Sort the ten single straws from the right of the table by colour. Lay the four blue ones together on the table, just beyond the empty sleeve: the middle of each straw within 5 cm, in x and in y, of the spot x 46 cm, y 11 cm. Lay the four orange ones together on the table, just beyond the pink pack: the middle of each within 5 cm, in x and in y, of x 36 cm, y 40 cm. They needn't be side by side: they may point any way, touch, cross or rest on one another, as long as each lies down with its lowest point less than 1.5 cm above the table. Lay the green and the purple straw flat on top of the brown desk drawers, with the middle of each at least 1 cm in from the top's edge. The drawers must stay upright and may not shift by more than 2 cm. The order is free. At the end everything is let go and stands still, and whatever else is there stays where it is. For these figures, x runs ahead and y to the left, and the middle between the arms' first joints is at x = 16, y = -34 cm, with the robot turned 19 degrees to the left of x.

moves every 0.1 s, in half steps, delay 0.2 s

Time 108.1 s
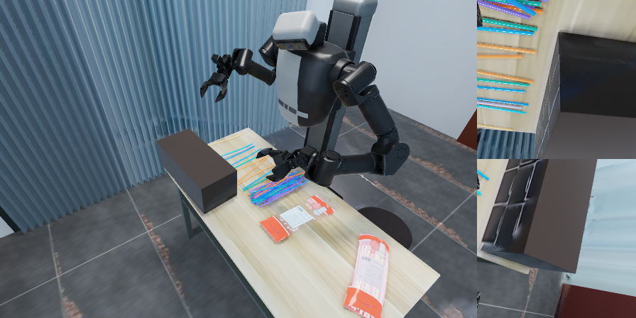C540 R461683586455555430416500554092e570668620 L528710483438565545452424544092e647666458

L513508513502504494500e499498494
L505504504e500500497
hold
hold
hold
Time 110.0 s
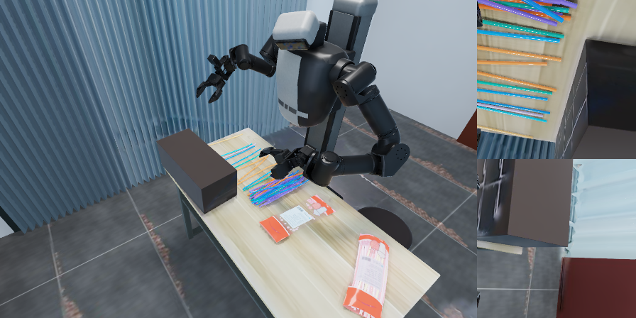C540 R453682581443556440429504571092e570657634 L531711487443567549450426544092e647666457

R534542489512508482500e490464535
R543546491517506483500e491464534
R552550496518506481500e491464531
R559546496518502481500e490466528
R560544502519500482500e487468526
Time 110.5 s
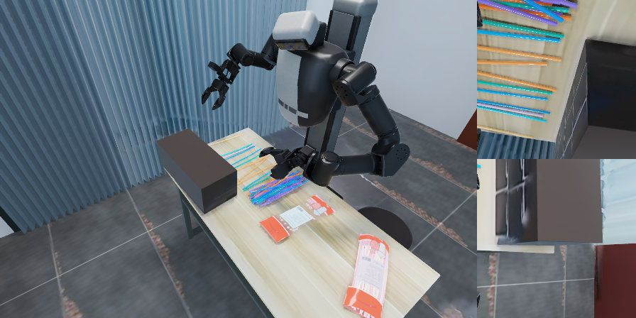C540 R462693579448570452437506578092e568649642 L531711487443567549450426544092e647666457

R560540505520498485500e487470523
R558534508518498487500e489474520
R552528508516498487500e489478517
R543520507513496490500e489482514
R533514506511496493500e492486509
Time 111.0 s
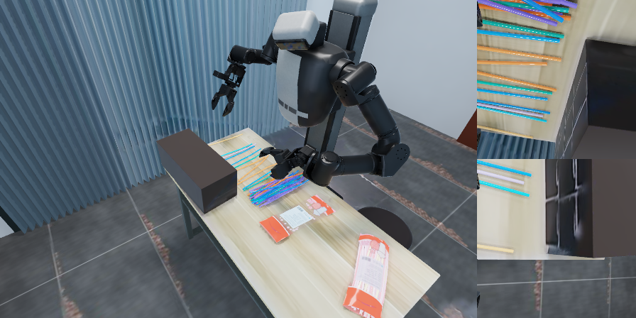C540 R476702581458583465438502579092e566642647 L531711487443567549450426544092e647666457

R520508503507498495500e495492506
R509504502e496498502
hold
hold
hold
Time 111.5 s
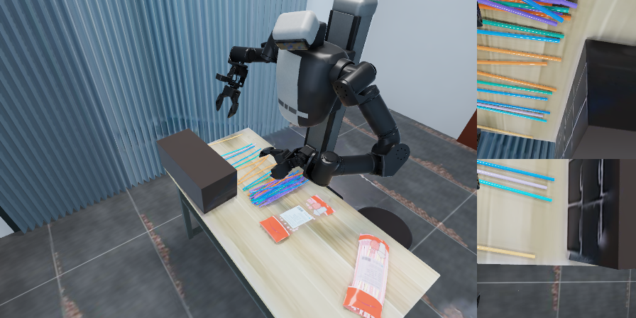C540 R480704582461587468437500578092e563640649 L531711487443567549450426544092e647666457

hold
R499508492e492502501
R494526472495500493500e465508505
R490548451490502484500e430512508
R492572450493506477500e403510506
R498594465503508471500e385504503
R503608497515512468500e379496498
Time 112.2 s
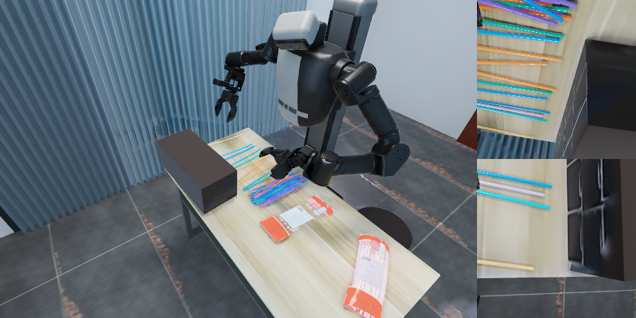C540 R479711576467588465439508579092e555641649 L531711487443567549450426544092e647666457

R502608535529516470500e384488491
R502594565536516475500e398480490
R497570574533514481500e423478490
R498542557524510489500e454484494
R496516525510504498500e481494498
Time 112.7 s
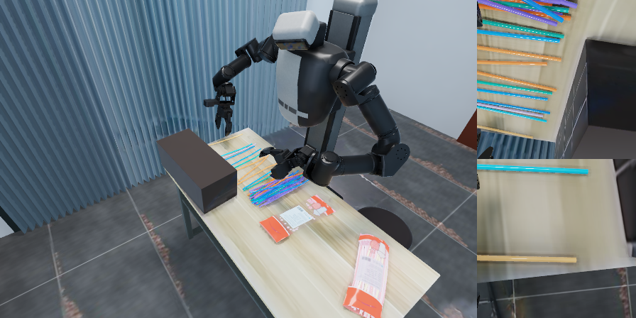C540 R479735581487598487451505587092e529639649 L531711487443567549450426544092e647666457

R499504504
hold
hold
hold
R500502500500502500460
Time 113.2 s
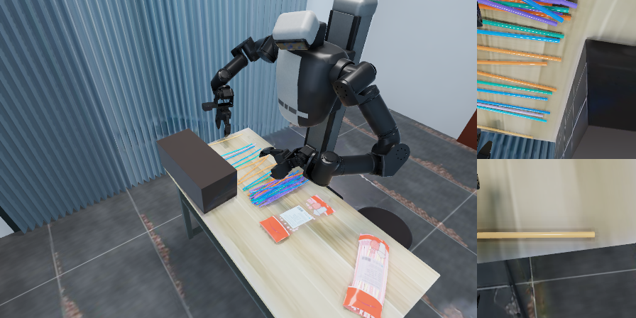C540 R479739586489599494454500589092e524637648 L531711487443567549450426544092e647666457

R500506500500500500460
R500508500500500500460
R500508497500500500460
R500508497500500500473
R500508497500500500483
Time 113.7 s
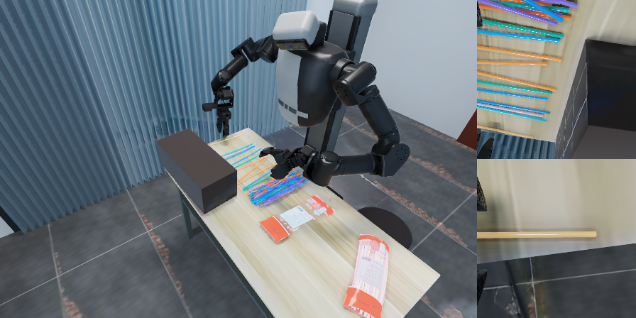C540 R479740586489599494454500589047e524637648 L531711487443567549450426544092e647666457

R498504499500500500493
R500504497
R498506499
R500508497
R500508497
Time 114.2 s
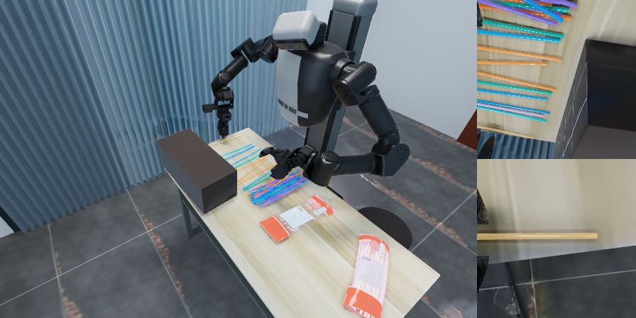C540 R480742586490599494454500589030e524638648 L531711487443567549450426544092e647666457

R500506497
R498506499
R498506499
R498508499
R498508499
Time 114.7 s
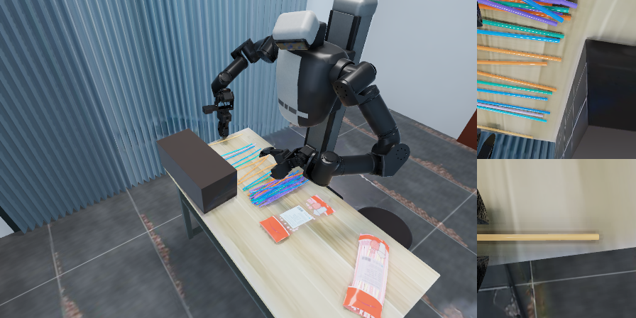C540 R480743586490599494454500589030e524639647 L531711487443567549450426544092e647666457

R498508499
R498506499
R498506499
R498508499
R498508499
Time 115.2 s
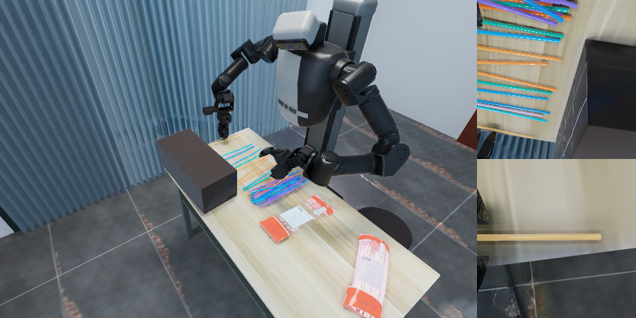C540 R480745586490599494454500589030e524640647 L531711487443567549450426544092e647666457

R498506499
R498506499
R498508499
R498508499
R498508499
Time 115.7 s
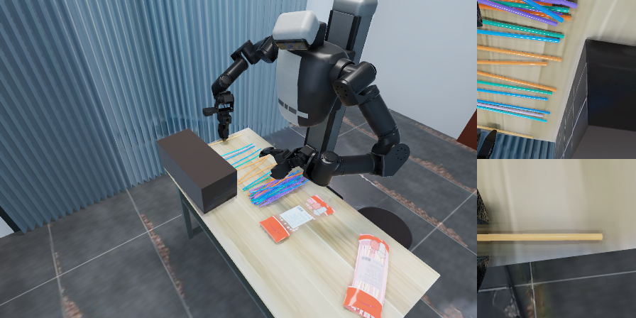C540 R480747586490599494454500589030e524641646 L531711487443567549450426544092e647666457

R498506499
R498506499
R498508499
R498508499
R498508499
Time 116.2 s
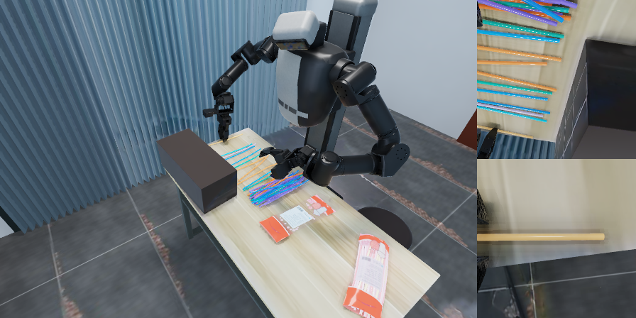C540 R480748586489599494454500589030e524641646 L531711487443567549450426544092e647666457

R500500500
R500500500
R499506502
hold
hold
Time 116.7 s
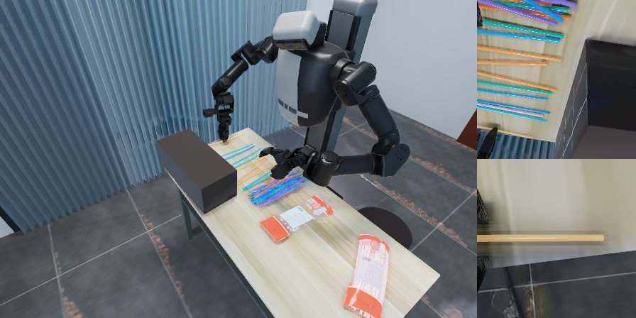C540 R480748586490599494454501589030e524641646 L531711487443567549450426544092e647666457

hold
hold
R499500502500500500469
R499500502500500500469
R502498501500500500478
R502498501500500500495
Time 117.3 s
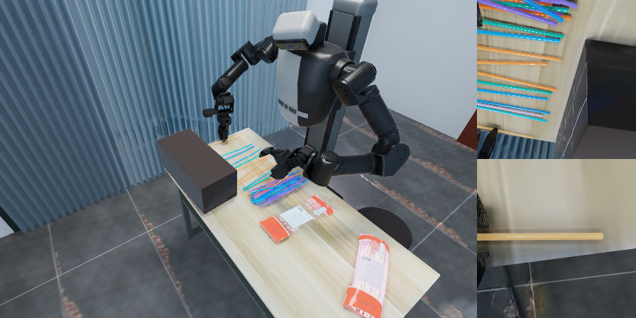C540 R479748586489599494454500589006e524641646 L531711487443567549450426544092e647666457

R500500500500500500495
R498500499500500500495
R500482497
R500464500
R509438482
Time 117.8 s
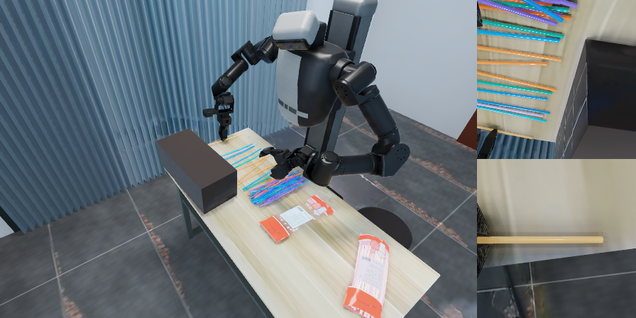C540 R480747586490599494454501589006e524641646 L531711487443567549450426544092e647666457

R522422466
R515450471
R503484493
hold
hold
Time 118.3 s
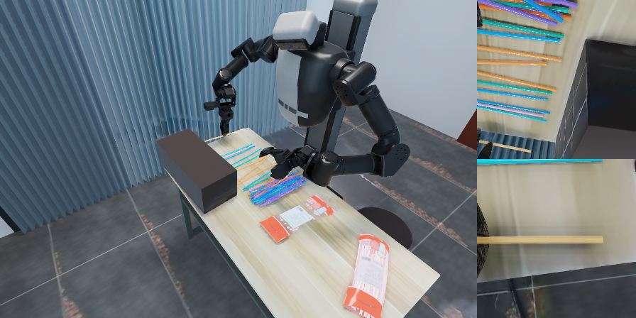C540 R482735581490599494454501589006e524638648 L531711487443567549450426544092e647666457

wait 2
R509504492498500499494e503508497
R532512464492502491494e510530488
R563518418484504482494e520560472
R589516366474504474494e523586452
R611504317465498470494e519604428
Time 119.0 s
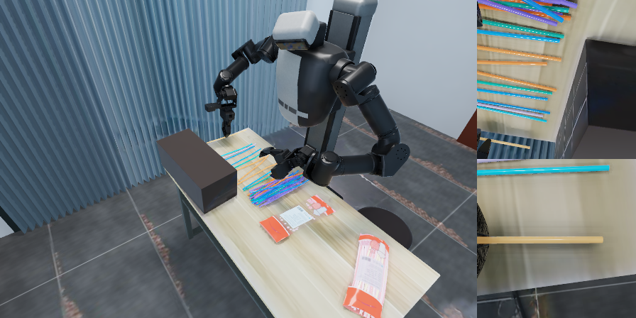C540 R487737576494599491455506589006e526642645 L531711487443567549450426544092e647666457

R622478277459488467494e512610402
R630444255455478469494e499606379
R627414256455470477494e488592365
R624396281458464482494e481570364
R613392321463462488494e477550372
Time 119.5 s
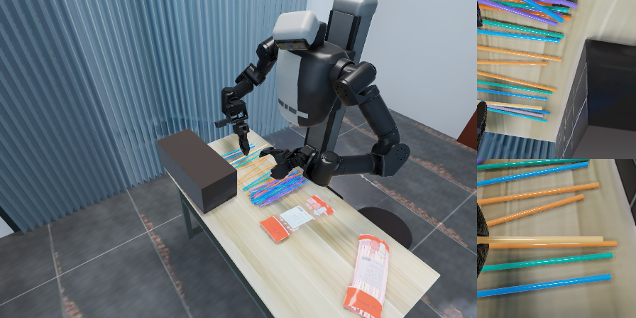C540 R521729521525588459453548574006e529667622 L531711487443567549450426544092e647666457

R590408372471468495494e480530397
R554442426483480499494e486514435
R520478472494492501494e491504473
R504496495
R500502500
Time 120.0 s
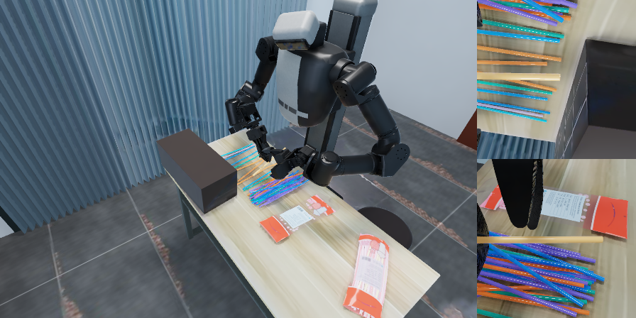C540 R540710493540576449442564550006e526676600 L531711487443567549450426544092e647666457

hold
hold
L500500500500500500460
L500500500500500500460
L500500500500500500460
L500500500500500500460
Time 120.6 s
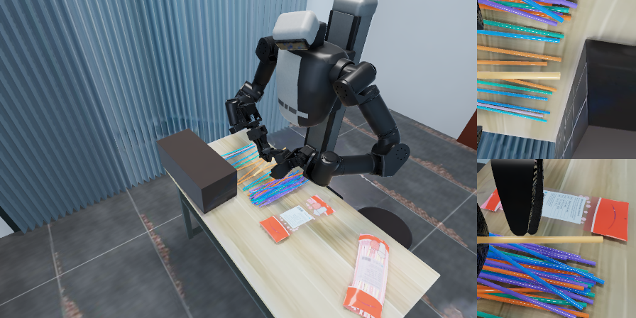C540 R540710493540576449442564550006e525677599 L531711487443567549450426544070e647666457

L500500500500500500460
L500500500500500500460
L500500500500500500468
L500500500500500500482
L499498502502500501495
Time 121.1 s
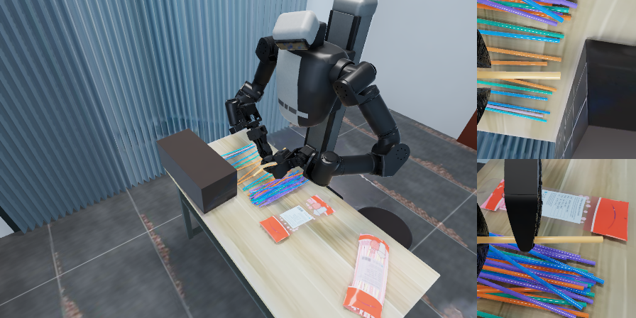C540 R540710493540576449442564550006e525677599 L531712486444567548449426544006e647666457

L499498502500500500495
L500498503500500500495
hold
hold
hold
hold
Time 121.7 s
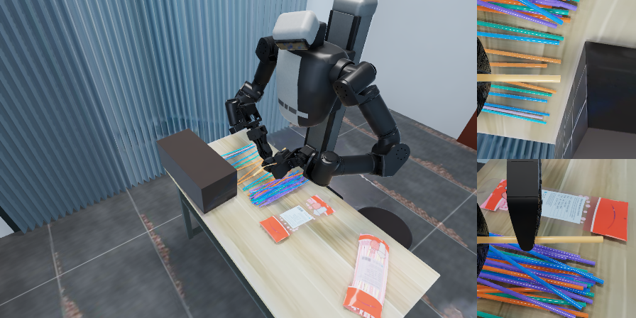C540 R540710493540576449442564550006e525677599 L531712486444567548449426544005e647666457

R500500500500500500514
R500500500500500500509
R500500500500500500506
L502508494
L501506496
L503504497
R487476516500500500506
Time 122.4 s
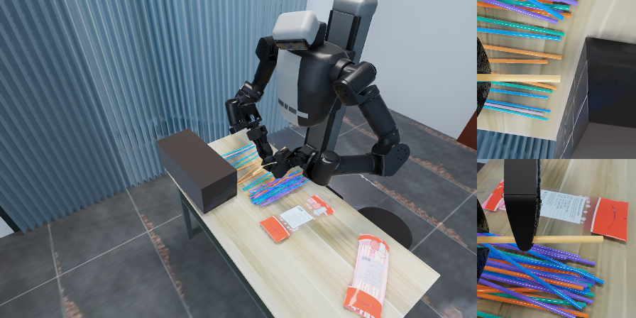C540 R540710493540576449442564550013e524676600 L531711487443567549450425544005e647666457

R474452533500500500505
R474464523e460478527
R488488506e476486514
hold
hold
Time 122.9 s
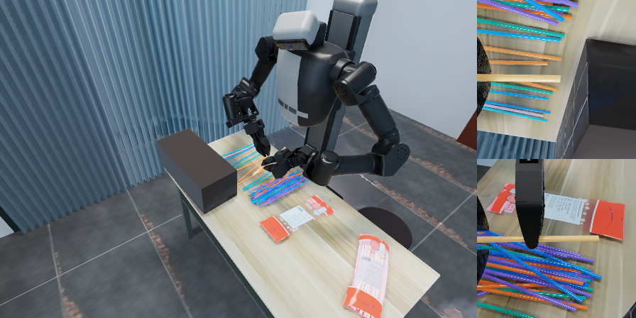C540 R536705498540576449442564551017e520674604 L531711487444567548450426544005e647666457

hold
R498496499
hold
hold
hold
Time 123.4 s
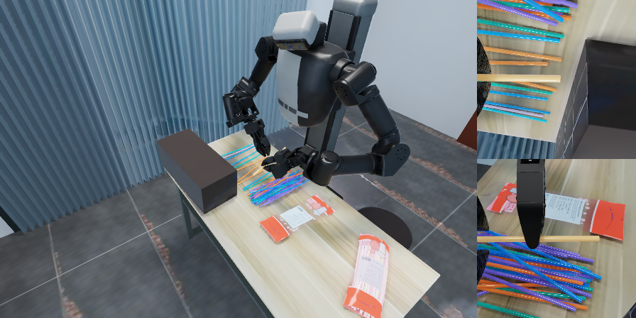C540 R536704497540576449442564550017e520673604 L531711487444567548449426544005e646666456

hold
L496506492501498498496e498500496
L492518468502492494496e493498489
L484534436503482490495e489496481
L480548400504472483495e485492470
L481562364503462477495e480488464
L485572329502454476495e478484457
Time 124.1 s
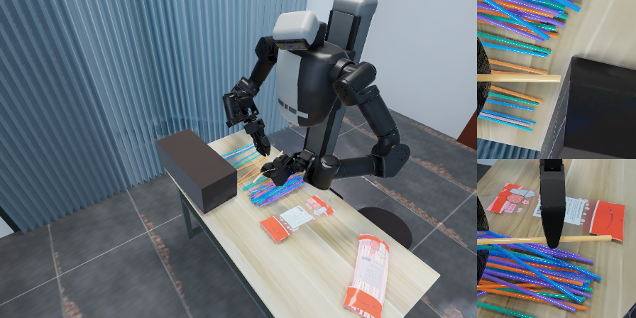C540 R537704497540576449442564550017e519673604 L530716478443569544441428537005e645665454

L500576302501448473495e476480453
L516576275500442472495e474476449
L536568254498434470495e473470448
L560556240497430472495e474466449
L588540237496428473495e475464452
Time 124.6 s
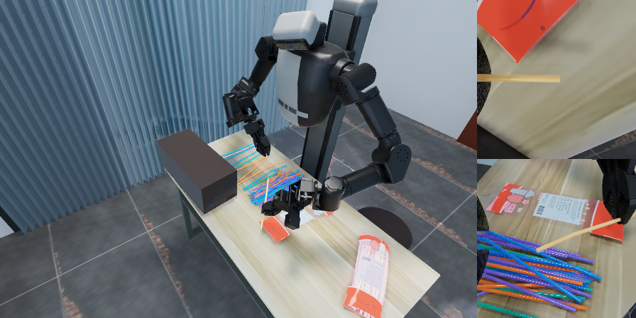C540 R536704497540576449442564550017e519673604 L531736423447583517415447497005e640659442

L612524241494426475495e478462454
L630506258495426478495e480462458
L641490285494430482495e483462463
L645478316494434485495e488464467
L637474351494442488495e490468474
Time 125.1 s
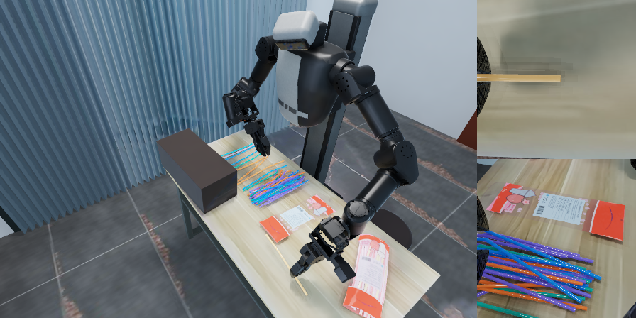C540 R536704497540576449442564550017e519673604 L556742367464592487423462449006e635651432

L618472387496452492495e491472480
L591476422497466495495e494480485
L555484454498480496495e495488491
L519494482500492500495e495496496
hold
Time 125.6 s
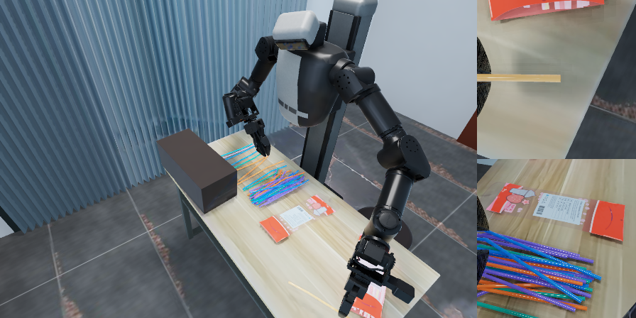C540 R536704497540576449442564550017e519673604 L587736335482594471448466422006e633644427

hold
L496500499
L496500499
hold
hold
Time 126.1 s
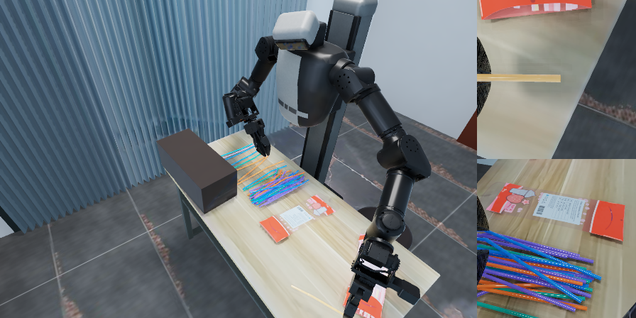C540 R536704497540576449442564550017e519673604 L588736335482594471449466421006e633644426

hold
L499510502
L499522502
L500528503
L502526501
L501526498
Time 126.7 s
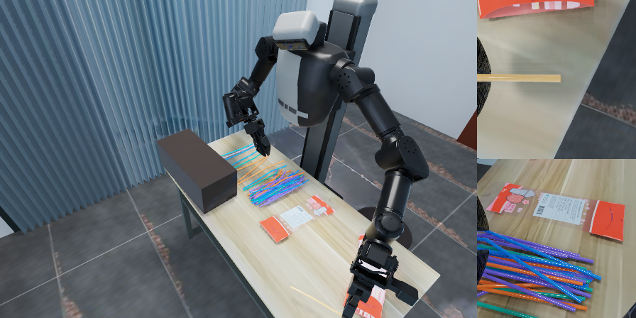C540 R536704497540576449442564550017e519673604 L587739335481594471449466421006e631645426

L501526498
L502526501
L502526501
L500516500500500500514
L500506500500498500509
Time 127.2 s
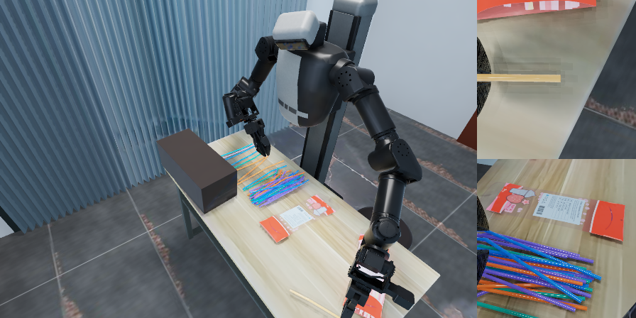C540 R536704497540576449442564550017e519673604 L587745335481594471449466421006e626647426

L501500498500500500507
hold
hold
hold
hold
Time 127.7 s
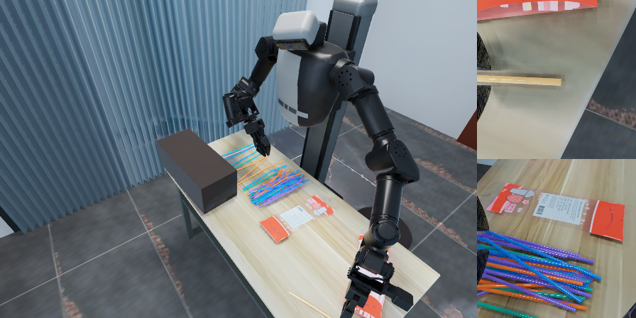C540 R536704497540576449442564550017e519673604 L587746335481594471449466421013e624647426

L500482500
L500464500
L493438518499506502519
L487422538499514504519
L478422569498528506514
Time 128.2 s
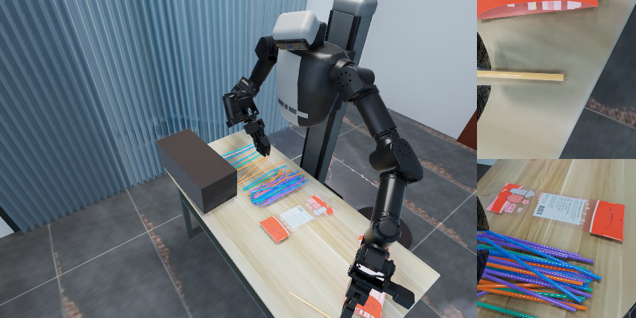C540 R536704497540576449442564550017e519673604 L586740336480594471449465421017e632644427

L474428584497534507505
L474438590498536509500e577464528
L476442581498536509500e561490536
L491466544501518506500
L500486510
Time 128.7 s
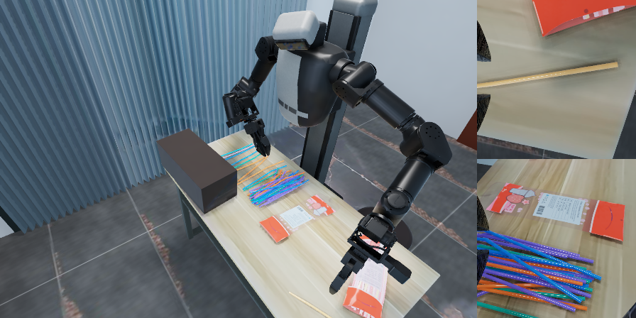C540 R536704497540576449442564550017e519673604 L579723353467591477434460437031e651635431

hold
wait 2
L486504514497506500500e502502501
L448516556496524502500e497510503
L398530618496548505500e493520505
L358536684497568510500e488528506
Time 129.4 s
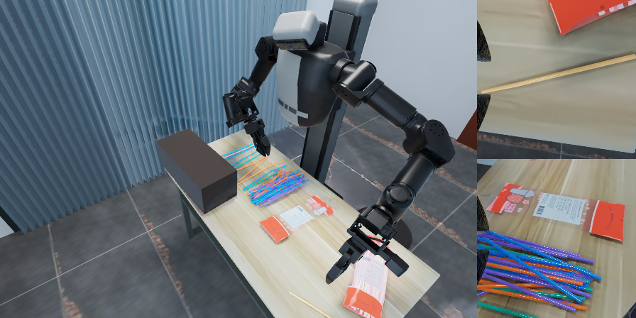C540 R536704497540576449442564550017e519673604 L575721360463590479428458446031e654637434

L335530744497582516500e484532507
L339516799498592522500e483536509
L406502697502556514500e488524506
L428486711503558518500e488522506
L426466771503576528500e482526506
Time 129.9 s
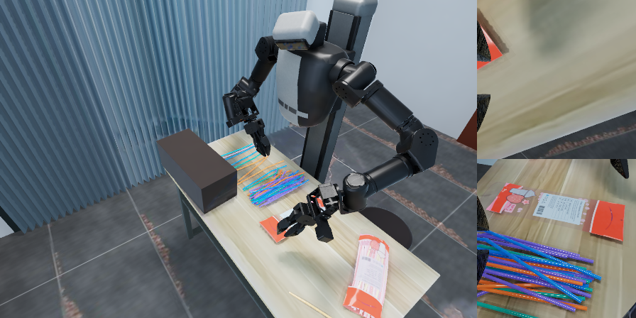C540 R536704497540576449442564550017e519673604 L543727410447585504415447496031e651642435

L451472717508556522500e487522507
L478464690505548519500e488520506
L488450711504556524500e483520505
L499438728511558524500e483522505
L506460633505534517500e490512502
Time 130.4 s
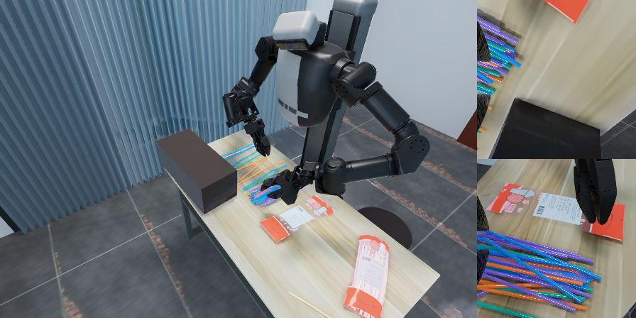C540 R536704497540576449442564550017e519673604 L531718470442572538438431537031e648647436

L503482551502512507500e496504502
L501496511
hold
hold
hold
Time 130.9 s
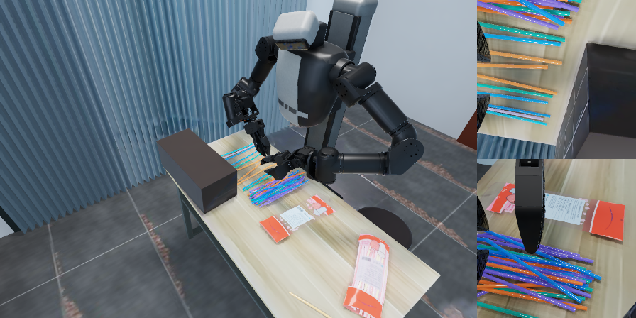C540 R536704497540576449442564550017e520671608 L532713487444567549449426544031e647649437

R481528521507506503500e501494518
R431594580528522513500e504476565
R374660663552540528500e509450617
R340680738564544541500e509422643
R408602662540522524500e505446586
R411570665537516527500e500438574
R388562684540514537500e493424576
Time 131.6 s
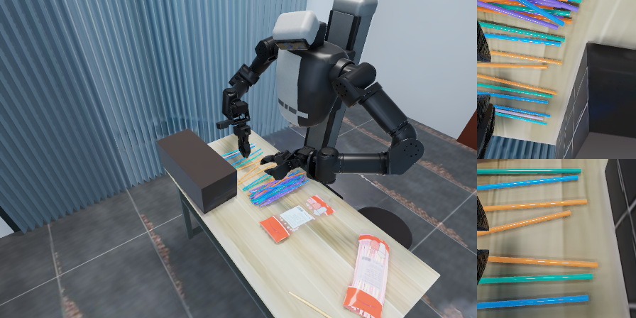C540 R511733530511595472448530580017e520663625 L532713487444567548449426544031e647650437

R404544664535508530500e492432561
R467514566514502511500e498472524
R497504513
R504500501
hold
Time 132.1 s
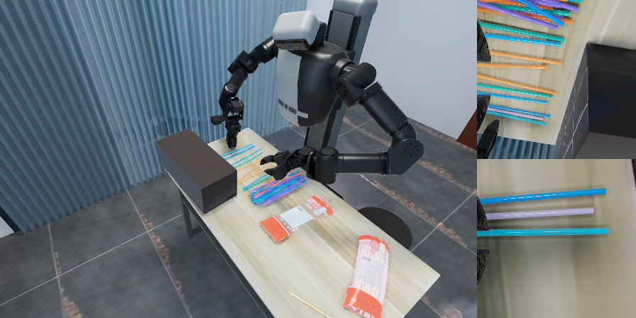C540 R492743560489599494452500588017e519650637 L532713487444567548449426544031e647650437

hold
hold
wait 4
R502510494
R504520488500498500500
R506520489
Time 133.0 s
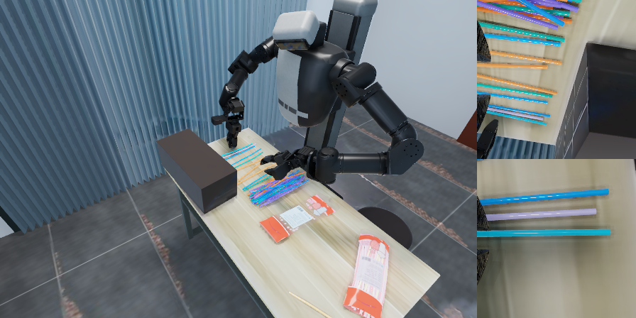C540 R493743560489599494452500588017e519651637 L532713487444567548449426544031e647650437

R502516494
R501516496
R503514497
R503512497
R501506498498498499482
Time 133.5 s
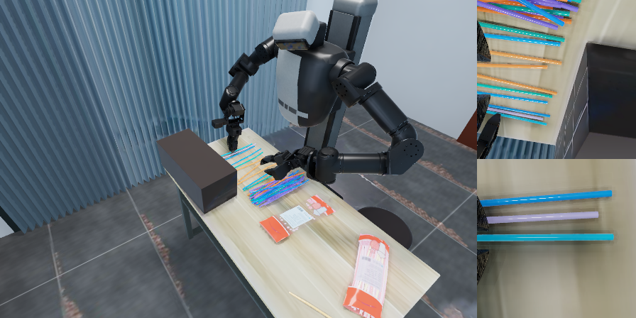C540 R493747558489599494451499587017e520653635 L532713487444567548449426544031e647650437

R501502498498498499482
R500502500500500500488
R500502500500500500494
R500500500500500500494
R500500500500500500494
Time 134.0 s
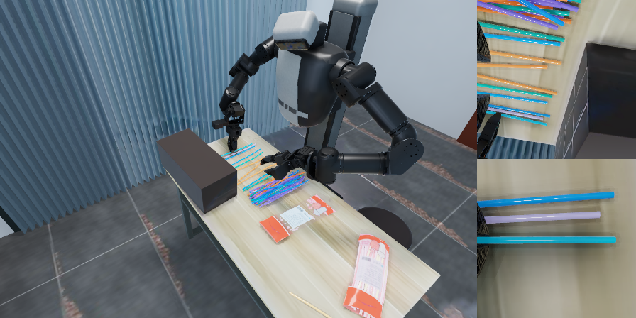C540 R493748558489599494451500587006e520653635 L531713487444567548449426544031e647650437

R500482500
R500464500
R511438480
R523422465
R518448468
R503482484
hold
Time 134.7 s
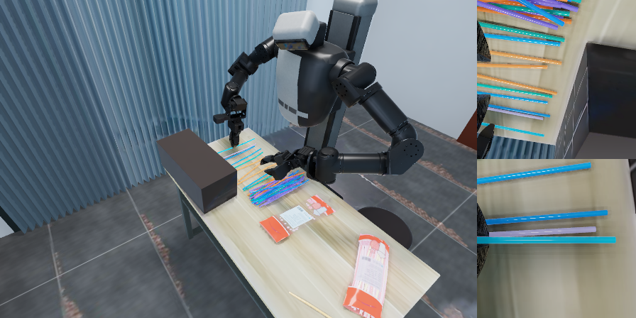C540 R497737555490599495451500587006e519653635 L531713487444567548449426544031e647650437

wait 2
R515500471492498494494e500512490
R561494398475492477494e503542461
R617474312454480461494e501572422
R655434255439470451494e496584387
R668392252436462452494e488576368
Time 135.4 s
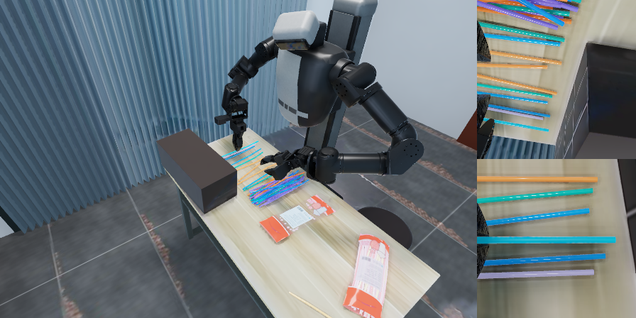C540 R509734535505597477447522582006e518659627 L531713487444567548449426544031e647650437

R650378300446462462494e485554375
R600408378463472478494e486528412
R540460453485486493494e492510463
R508494491
hold
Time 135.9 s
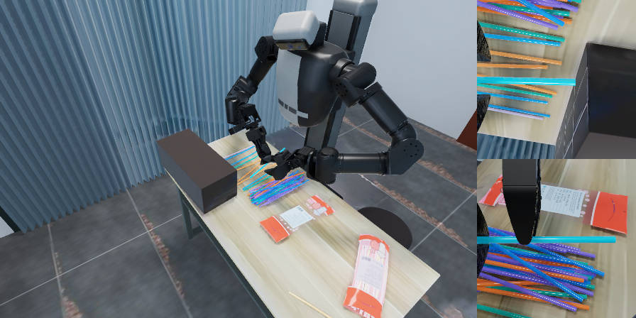C540 R539711493540576449442564550006e517672605 L531713487444567548449426544031e647650437

hold
hold
hold
L500500500500500500469
L500500500500500500469
L500500500500500500478
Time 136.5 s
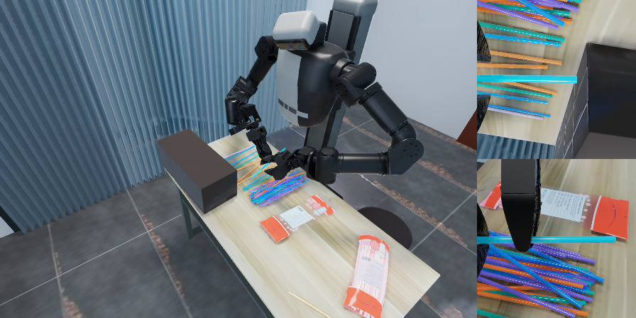C540 R539712493540576449442564550006e517672604 L531713487444567548449426544023e647650437

L500500500500500500495
L500500500500500500495
L500500500500500500495
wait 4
R500500500500500500514
R500500500500500500508
R500500500500500500506
hold
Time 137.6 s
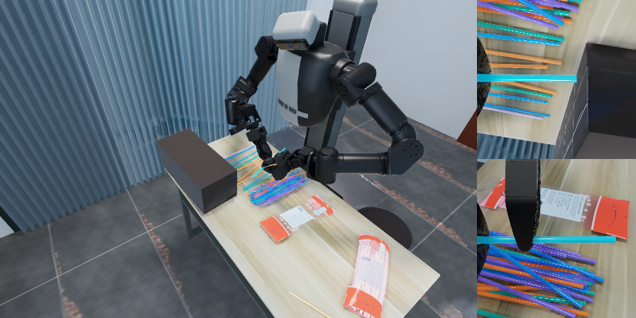C540 R539712493540576449442564550013e516672604 L531713487444567548449426543006e647650437

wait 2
R486476517500500500505
R475452534500500500505
R474464523499502502505
R488486506
hold
